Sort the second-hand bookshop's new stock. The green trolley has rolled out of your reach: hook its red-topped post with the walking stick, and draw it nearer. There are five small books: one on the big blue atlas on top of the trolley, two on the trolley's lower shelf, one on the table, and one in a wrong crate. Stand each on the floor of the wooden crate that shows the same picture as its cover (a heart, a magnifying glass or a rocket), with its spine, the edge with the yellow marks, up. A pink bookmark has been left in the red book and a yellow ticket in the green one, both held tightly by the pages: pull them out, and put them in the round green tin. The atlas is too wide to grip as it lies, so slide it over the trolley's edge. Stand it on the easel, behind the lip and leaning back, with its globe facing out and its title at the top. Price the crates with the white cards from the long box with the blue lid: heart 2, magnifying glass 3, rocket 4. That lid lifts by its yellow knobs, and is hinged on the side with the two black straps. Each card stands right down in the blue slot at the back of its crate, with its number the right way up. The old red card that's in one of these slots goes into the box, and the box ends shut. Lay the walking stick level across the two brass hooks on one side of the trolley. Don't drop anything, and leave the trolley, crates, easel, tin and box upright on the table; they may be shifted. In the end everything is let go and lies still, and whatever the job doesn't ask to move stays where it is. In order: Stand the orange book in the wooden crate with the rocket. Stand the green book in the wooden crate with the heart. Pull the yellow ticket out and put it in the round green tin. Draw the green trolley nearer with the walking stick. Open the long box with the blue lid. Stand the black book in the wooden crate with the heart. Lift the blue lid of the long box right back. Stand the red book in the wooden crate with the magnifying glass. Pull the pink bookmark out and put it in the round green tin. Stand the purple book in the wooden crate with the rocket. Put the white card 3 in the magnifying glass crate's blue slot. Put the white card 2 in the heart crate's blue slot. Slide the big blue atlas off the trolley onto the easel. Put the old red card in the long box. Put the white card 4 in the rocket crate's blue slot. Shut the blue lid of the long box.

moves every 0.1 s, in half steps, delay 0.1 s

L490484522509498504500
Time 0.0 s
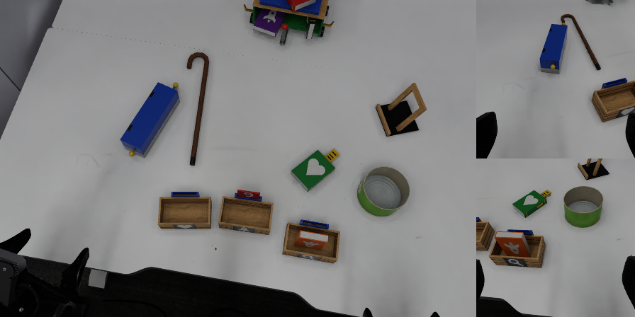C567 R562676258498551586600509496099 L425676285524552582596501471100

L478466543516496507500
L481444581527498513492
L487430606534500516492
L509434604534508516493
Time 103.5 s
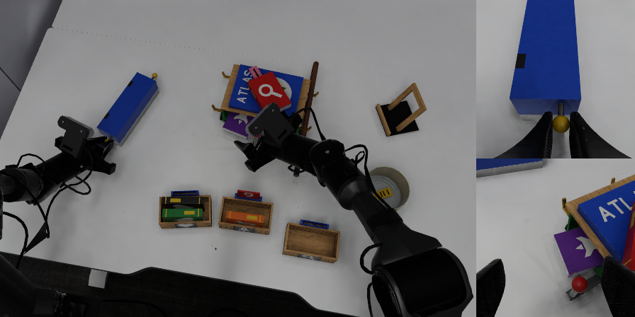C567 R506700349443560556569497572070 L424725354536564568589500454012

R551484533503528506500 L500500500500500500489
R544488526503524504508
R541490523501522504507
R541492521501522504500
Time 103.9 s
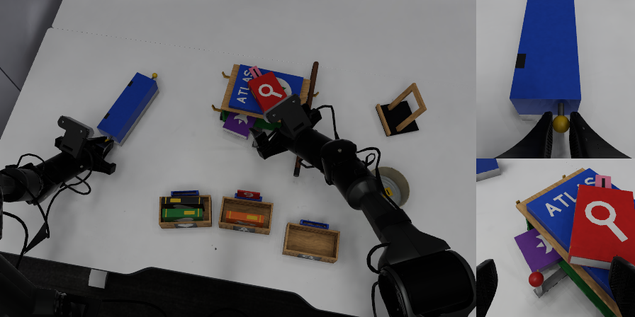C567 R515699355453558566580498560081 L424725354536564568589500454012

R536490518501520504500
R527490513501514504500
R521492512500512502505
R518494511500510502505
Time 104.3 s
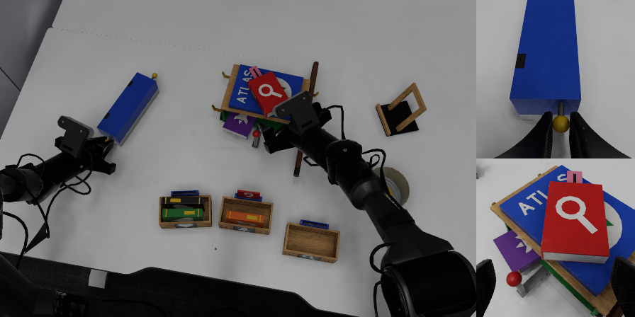C567 R520699357458558570585498552083 L424725354536564568589500454012

R520494510500512502500
R520494510502510502500
R523494512500512502500
R518494511500510502500
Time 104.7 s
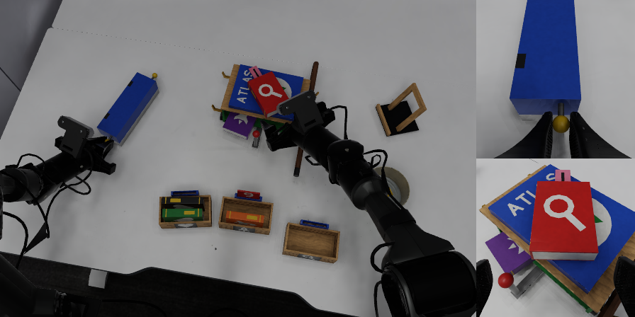C567 R522699358461558572588500548087 L424725354536564568589500454012

R512494508500506502500
R507494507
R505492505
R503492504
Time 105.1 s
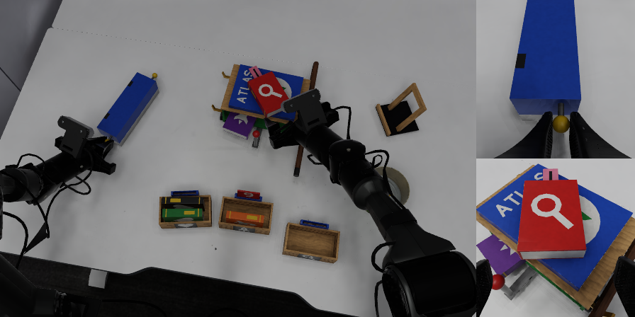C567 R524699359464558573590501544087 L424725354536564568589500454012

R501492504
R501494504
R501494504
R501494504
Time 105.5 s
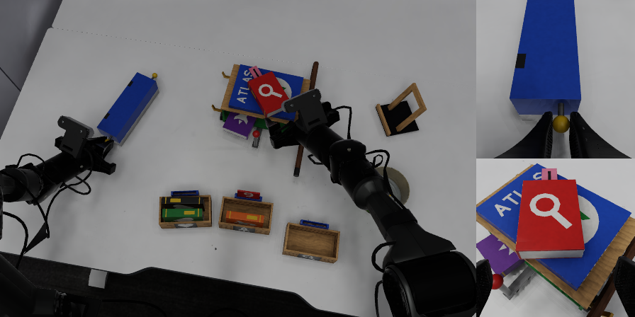C567 R525699359464558573590500544087 L424725354536564568589500454012

R498494502
R498494502
R498496500
hold
hold
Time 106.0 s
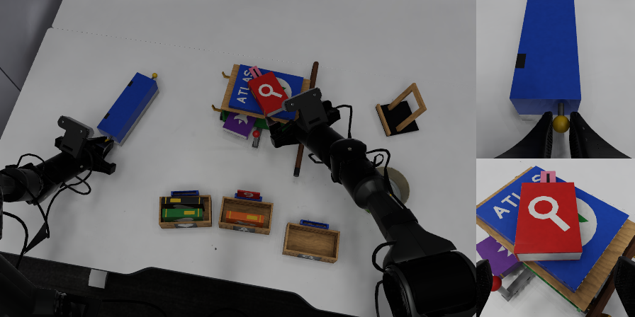C567 R525699359464558573590500544087 L424725354536564568589500454012

hold
R498500502 L496494501
R497500505 L493488503
R493504505 L485478507
R489508506 L478466512
R487512507498498502500 L465462521
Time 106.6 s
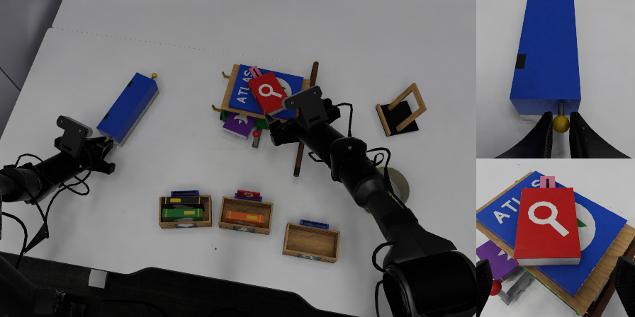C567 R525697360464557574590500544087 L424724354536564568589498454012

R489516506 L458462524
R488522510 L452472527
R484524513 L451478530
R486522511 L462484524
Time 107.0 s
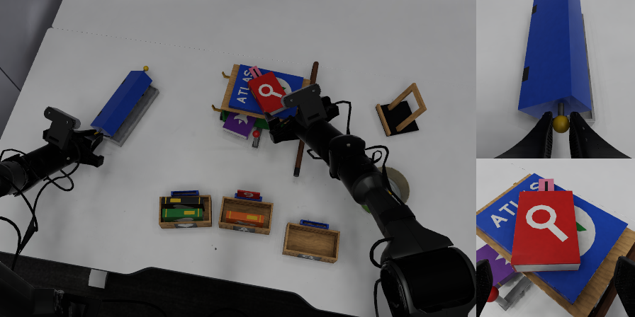C567 R524698362464557574590500544087 L418720356537564567588498453012

R482524514 L469494520
R481526516 L473500517
R481526518 L475502517
R483526516 L479502516
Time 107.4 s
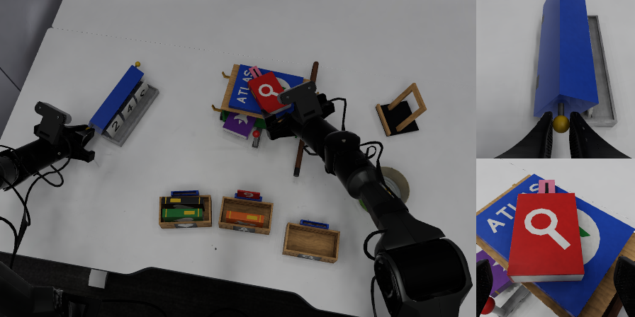C567 R522701365463557574590500544087 L414720359536564568589499454012

R488522510 L484502513
R487520508 L486502511
R490522510 L488504510
R488522510 L488506510
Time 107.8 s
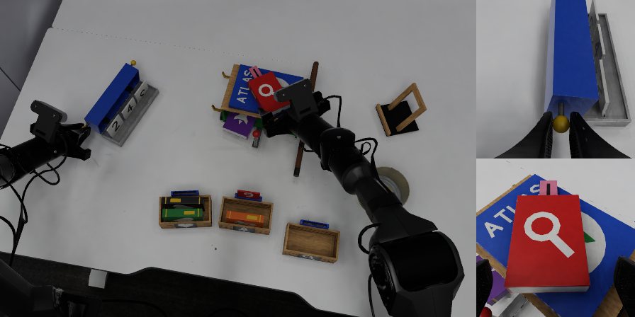C567 R521702367463556574589500545087 L411721360536564568589499454012

R490522510 L488506510
R491518506 L492504510
R494516503 L495500507
R496514501 L497498507
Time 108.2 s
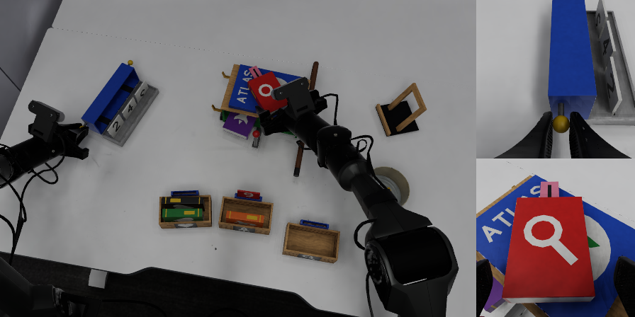C567 R520704369462556574589501545087 L410722361536564568589498455012

R498514498 L497498505
R498514498498500498460 L497498505501502504521
R498512498500500498460 L497498507501502504521
R498512498500500498460 L497496505500502502515
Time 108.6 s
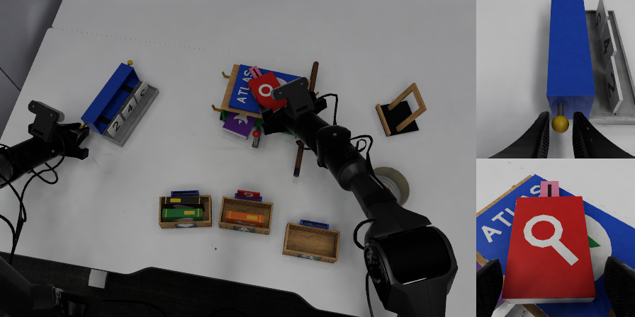C567 R520704369462557573589501545072 L409722361536564568589498455017

R498510498500500498460 L497498505
R500508498498500498460
R500508498498500500460
R500508498
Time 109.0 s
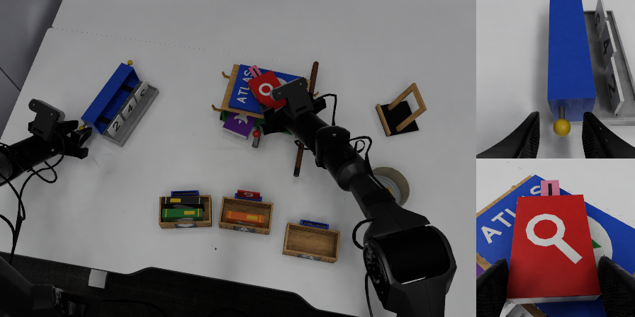C567 R519704369463556574590501544062 L409722361536564568588500453032

R500508498
R500508498
R500508498
R500506498
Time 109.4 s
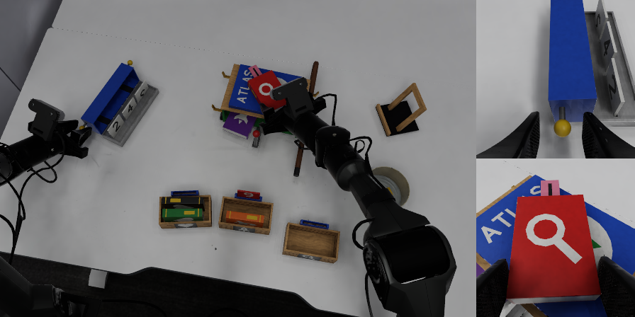C567 R519704369463556574589500545062 L409722362536564568589499454032

R500506498
R500506498
R500506498
R500506498
R500506498
R500506498
R500504498
R500504498
R500504498
R500504498
R500504498
R500504498
R500504498
R500504498
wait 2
R500504498
hold
L493486485
L487474472
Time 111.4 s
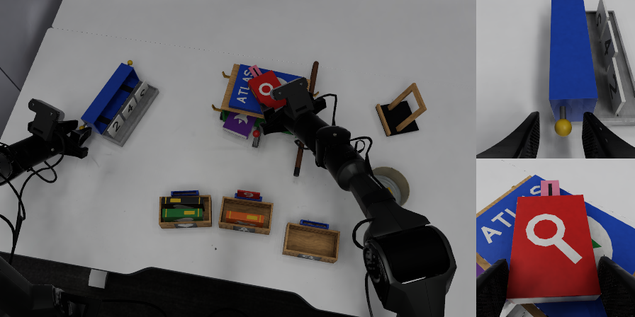C567 R520704369463556574589501545062 L409722361536564568589499454032

L485468464
L488466459
L512470469504508499500
L535472481508512500500
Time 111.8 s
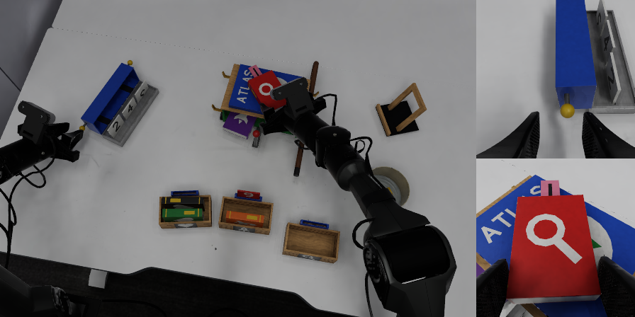C567 R520704369463556574589501545062 L406718357535565568589501454032

L561466487513520506500
L579460487518526509500
L561468490515520505500
L561470489518520507500
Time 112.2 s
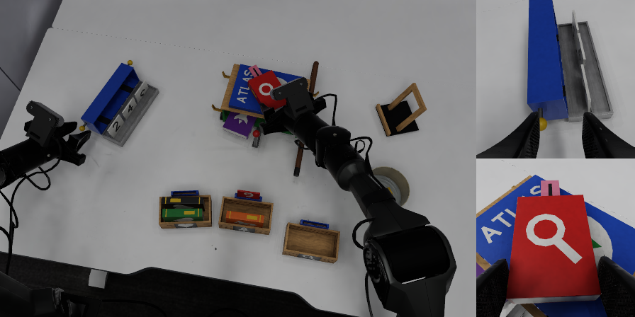C567 R520704369463556574589501545062 L414713356539562568584507446032

L570466485520522506500
L584460480522528510500
L587460477524530510500
R500498500 L586460472524530510500
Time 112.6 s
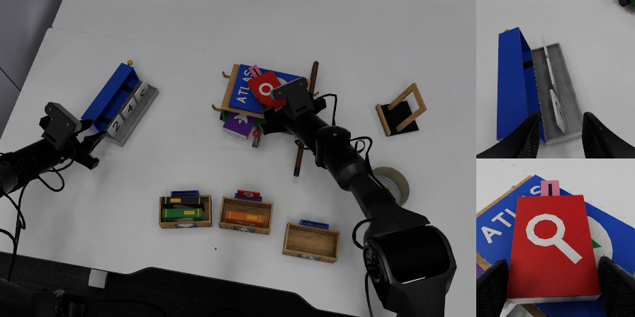C567 R520704369463556574589501545062 L424708354544558568575517437032

R500496500 L585462468524530510500
R500486500 L585464464526528509505
R500476500 L584466462526528507505
R502458500 L581468456526528507500
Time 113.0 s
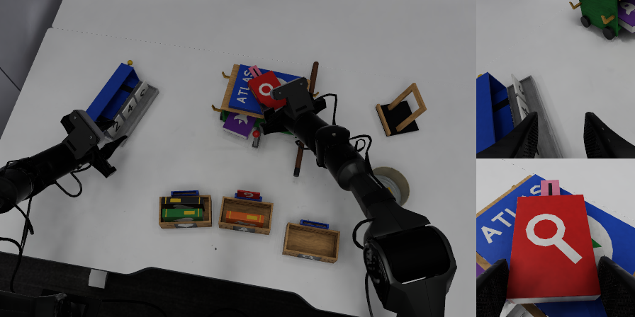C567 R519704369463557573589501545062 L437703350552553567562531428035

R502438502 L581468454526530509500
R497434493502498502490 L578470449526530509500
R492430487503496504490 L575472445526530509500
R484432470501490506490 L568474442526528507500
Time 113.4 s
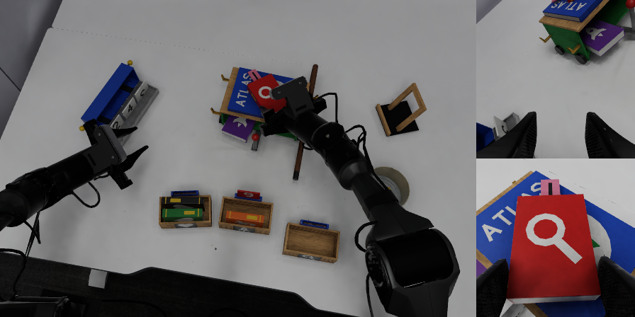C567 R519703367462561570588502547062 L450699343560547565547545424037

R478432457500486508490 L564476441524526508500
R471434442498480509490 L558478442523526506500
R467436433496478511490 L554480443523524506500
R464442427494476511490 L548484442522522506500
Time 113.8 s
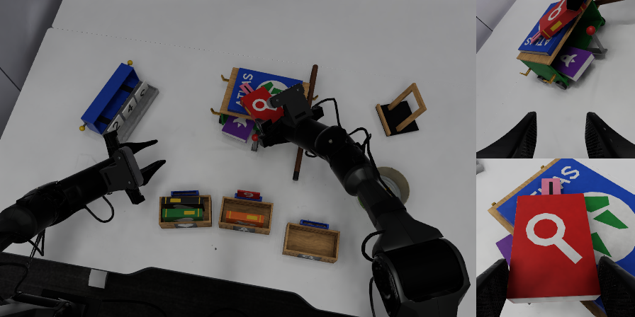C567 R516702357455565561584508554062 L461696334567543560531557424036

R464446425494474511490 L546484440523522506500
R464450425494476513490 L541486439522522506505
R465454423494476513490 L538488440522522506505
R465456423493476516490 L533488439522522506500
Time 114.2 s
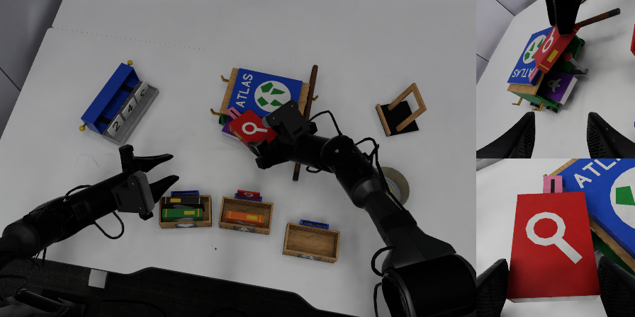C567 R511702343444569546574517565062 L468694325573539556518567428040

R468452427495476515490 L531490439522520506500
R470446428497478517490 L527490438522520506500
R470444428497478517490 L523492439521520504500
R472444428497478517490 L519494439521520504500
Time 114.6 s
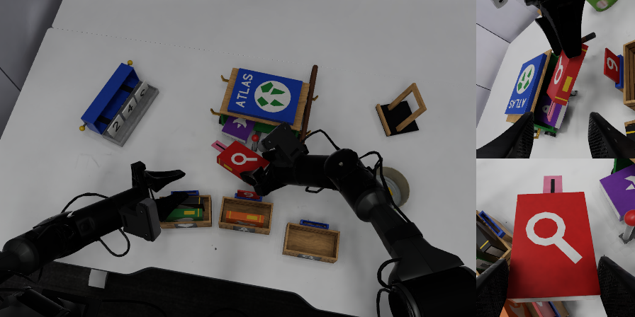C567 R506703328434569530563529572062 L474692316579535550507576436041

R473444430497478519490 L517494438523520504500
R480446457503486514490 L512492457516512501500
R483446465503488514490 L509492462514512501500
R484446468505490513490 L507492462514510499500
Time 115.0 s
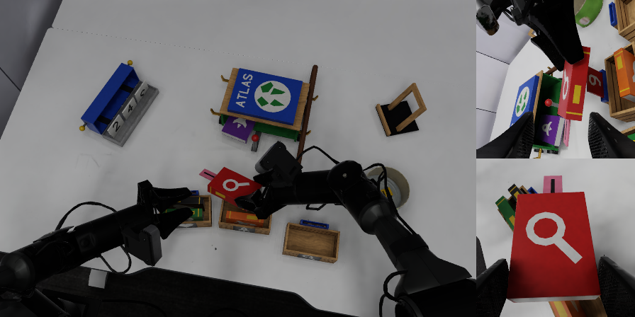C567 R503702315427567516552538577062 L477691307583533545497583444041

R485446464503490516490 L507496462513512502500
R488448478507492513490 L503498471508508500500
R489448484506494511490 L499498476506506499500
R490448490508496511490 L500500478506504499500
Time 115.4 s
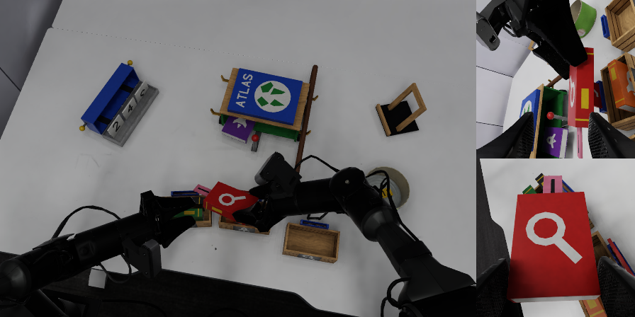C567 R502700308424564508545543578062 L479690303585531542493586450041

R490450490508496511490 L500500478506504499500
R490452492508496511490 L499498482506504499500
R491452494508498511490 L497496484506504499500
R491452496508498511490 L499498484506504499500
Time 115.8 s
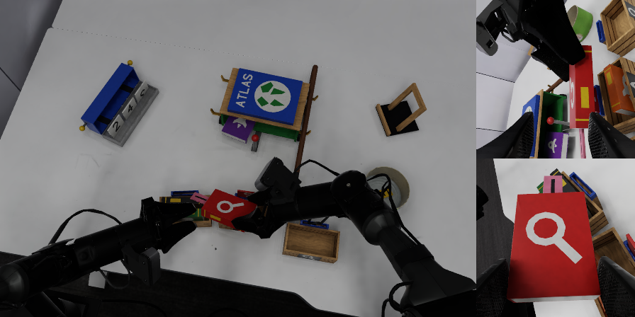C567 R501699305422562504541546579062 L479690300586530541492588452041

R491452496508498509490 L498498480506504499500
R491452498510498508490 L499498482504504499500
R493454503510500508490 L498498488
R493458507511502506490 L497500493
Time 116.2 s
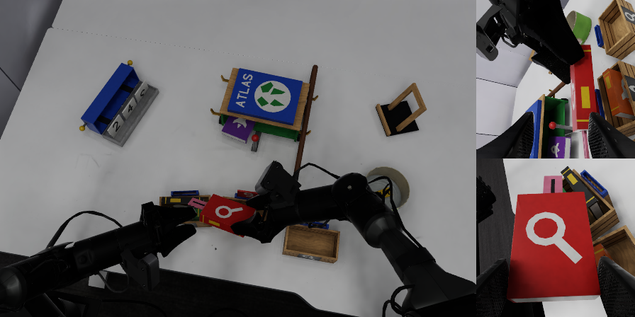C567 R501698302421561502538548579062 L479690298587529540490589455041

R494458509511502506490 L497502494
R494458511511502506490 L497502494
R494458513511502506490 L497502494
R494458513511502506490 L495502495
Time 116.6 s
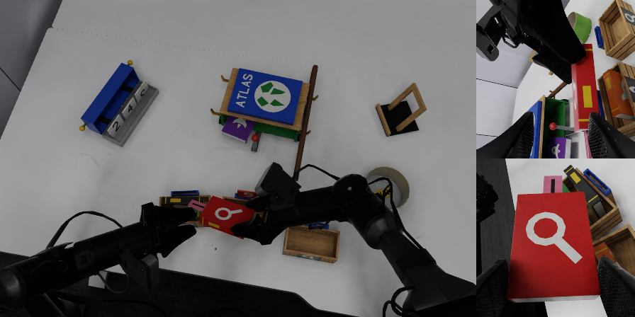C567 R501698301420561501538548579062 L479689298587529539490589455041

R494464513509502506490 L497502496
R496474511507502505490
R498484509
R499492504
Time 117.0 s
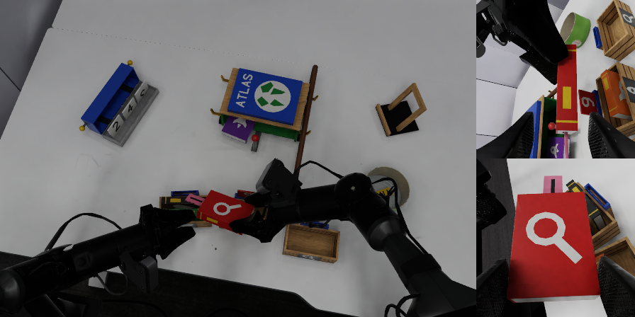C567 R500694302419559504537546581062 L479690297587529539490589455041

hold
hold
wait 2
L506502501502498502500
L514506501503498506500
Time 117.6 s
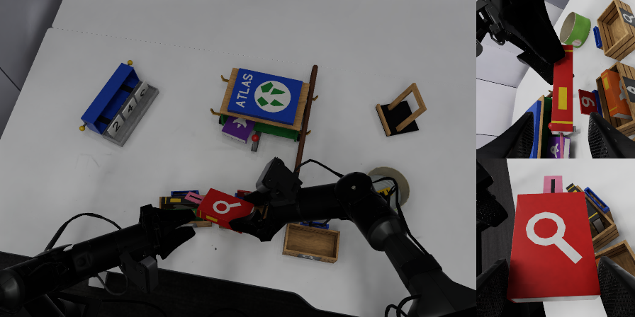C567 R500693303419558505537545581062 L479690297587529539491589455041

L524510510503496507500
L532516516501494508500
L528508517501494506500
L526504518
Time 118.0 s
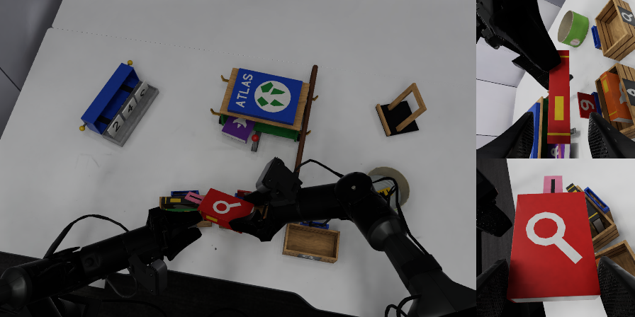C567 R500693303419558505537545581062 L482691297586531541488589457041

L526502518
L528502517
L525498516
L523494512
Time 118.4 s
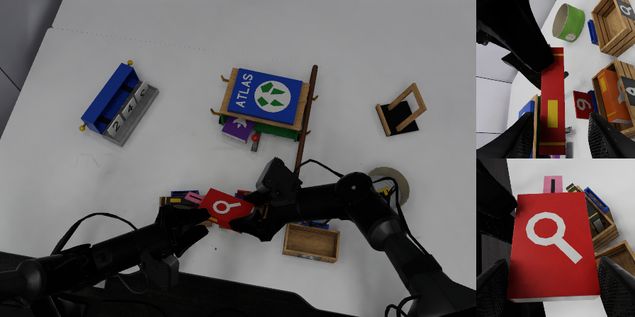C567 R500693303419558505537545581062 L485694299584534542486589456041

L521494512
L523494512
L525494514503502495500
L520494510503502495500
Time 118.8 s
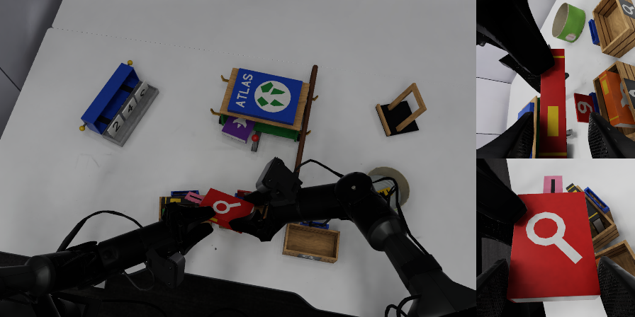C567 R500693303419558505537545581062 L487694300584534542486589456041

L514492508
L509492506
L509492506
L509492506
